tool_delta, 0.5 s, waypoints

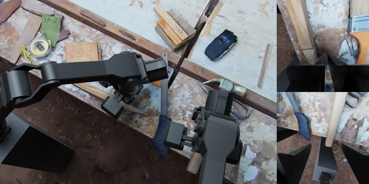R 156 908 104, -1 100 1, 96 1 -26, 68. L -28 1012 272, -1 100 -1, 61 1 79, 0. Camera 1040, 0 96 27, 100 0 0

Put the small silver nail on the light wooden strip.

R500500500500500500501 L524475471500500489500
